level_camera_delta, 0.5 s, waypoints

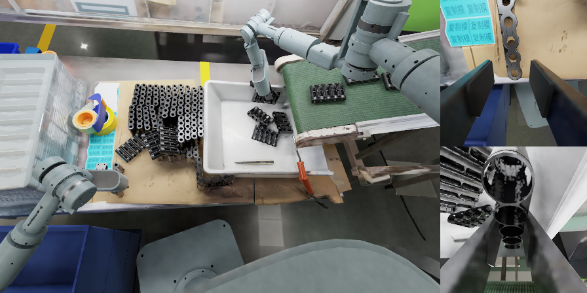R 304 698 583, 53 85 -5, 9 0 100, 22. L -261 701 163, -1 99 14, 100 1 3, 44. Base. Head -21 67. Camera 792, 12 90 42, 99 -13 0

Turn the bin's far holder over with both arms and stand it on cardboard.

R413406465495503533486 L493399567505508492508 B500500501 E501500
